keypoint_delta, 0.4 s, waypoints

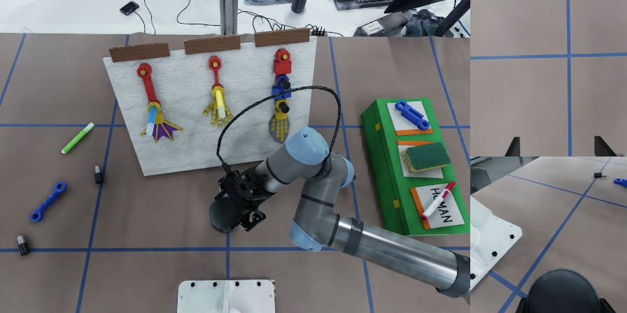R -15 704 99, -55 77 -32, -50 0 87, 84. L -843 583 251, -10 99 4, 100 10 1, 88. Camera 797, 1 94 35, 100 -2 0

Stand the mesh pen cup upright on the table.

R499500499487500520510500481
